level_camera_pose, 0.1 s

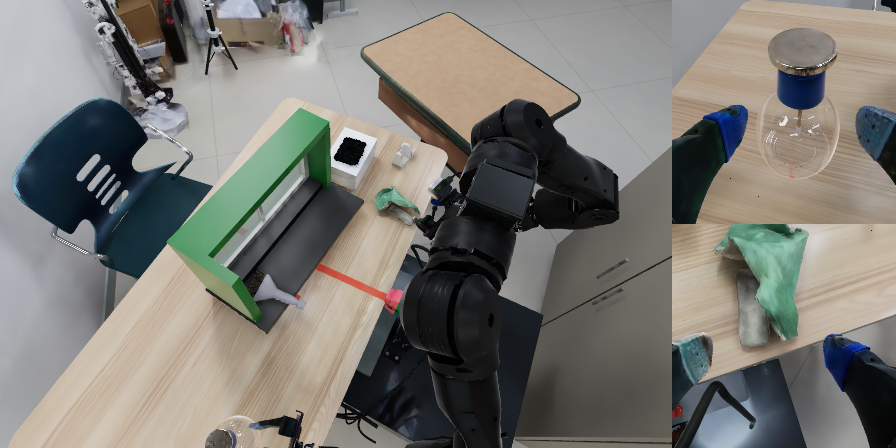R 235 837 524, -50 67 54, 71 -4 70, 72. L -162 768 -23, -93 28 24, 25 0 97, 72. Camera 902, 0 87 50, 100 0 0
R559709381450567554571496570072 L459692244407528524525500597072

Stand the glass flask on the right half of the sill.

L452694246407527524525500597072
